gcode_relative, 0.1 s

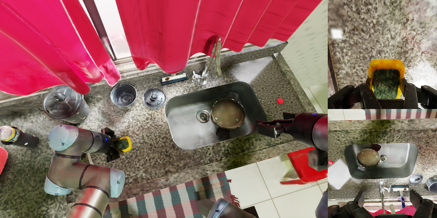R 373 -368 408, 48 -1 -88, 1 100 0, 88. L 479 140 116, 2 -33 -94, 100 6 0, 55. Camera 289 -16 919, 36 -9 -93, -25 -97 0

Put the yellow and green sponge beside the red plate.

T2 G91 G1 X7.6 Y54.2 Z-9.9 A0.2 B0.2 C11.3 S15.2
